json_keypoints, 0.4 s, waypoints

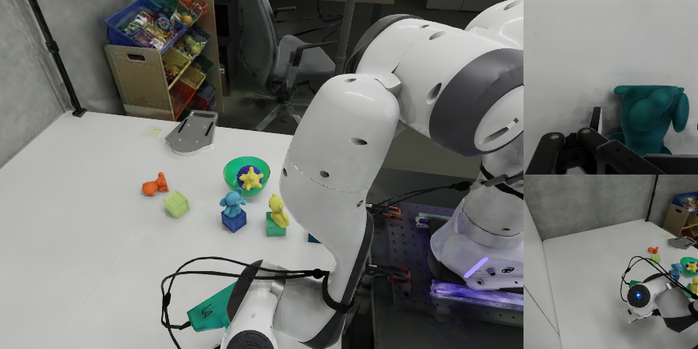R 481 215 19, 14 -43 -89, -77 -61 17, 88. Camera 393 504 813, 12 -71 -70, -99 -17 0
{"arm": {"points": [463.9, 266.3, 125.8, 522.7, 247.8, 9.5, 439.3, 181.8, 28.0]}}

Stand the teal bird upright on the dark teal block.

{"arm": {"points": [462.7, 266.2, 129.8, 505.4, 235.1, 16.8, 452.7, 193.8, 28.7]}}
